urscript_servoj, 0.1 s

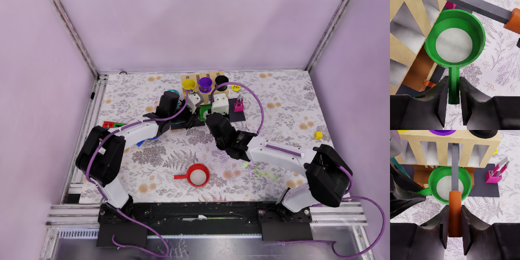R joints 53 85 53 2 43 16, 328 -53 192, 93 10 -35, 13 -99 8, 18. L joints -30 98 58 7 25 14, 367 22 129, 45 -74 -49, -85 -53 2, 16. Camera -180 15 967, 50 2 -86, 0 -100 -2
servoj([0.9243, 1.4751, 0.9279, 0.0378, 0.7453, 0.2782]) # right
rq_move(202) # right
servoj([-0.5291, 1.7107, 1.0071, 0.1162, 0.4289, 0.2469]) # left
rq_move(208) # left

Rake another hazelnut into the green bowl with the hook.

servoj([0.9054, 1.5376, 0.9798, 0.0403, 0.7537, 0.2776]) # right
rq_move(255) # right
rq_move(255) # left
